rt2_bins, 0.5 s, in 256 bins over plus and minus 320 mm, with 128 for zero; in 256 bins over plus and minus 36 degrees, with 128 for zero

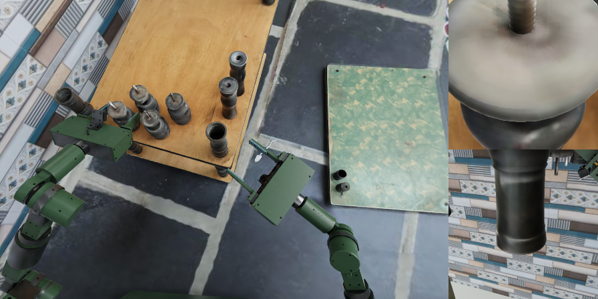R 653 -119 453, 58 81 11, -81 58 1, 85. L 769 212 429, 80 -18 -57, -22 -97 0, 86. Base. Camera 507 -104 1009, 29 5 -96, 5 -100 -4

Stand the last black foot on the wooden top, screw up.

0 128 128 128 128 128 128 1 104 133 154 128 127 128 0 128 128 128
